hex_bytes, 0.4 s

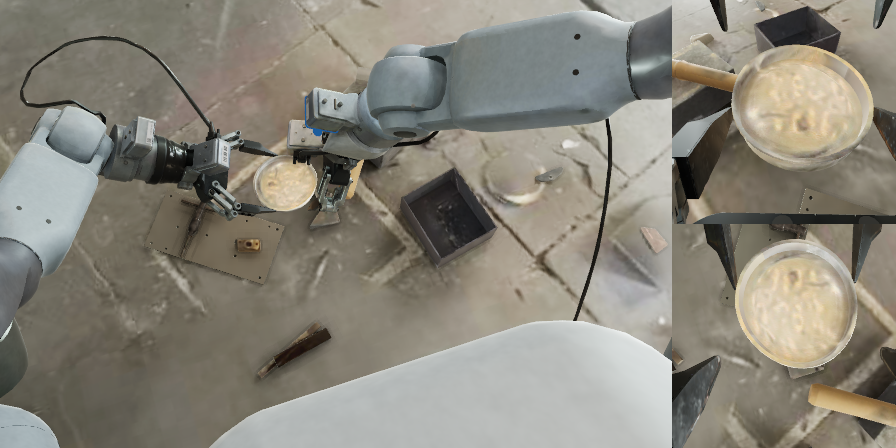R -39 989 371, -41 91 0, 0 0 100, 101. L -94 1011 371, 86 50 0, 0 0 -100, 88. Camera 1195, 0 96 29, 100 0 0

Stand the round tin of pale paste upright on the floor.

64480963E8048038080006218BD63092D7FD74388E
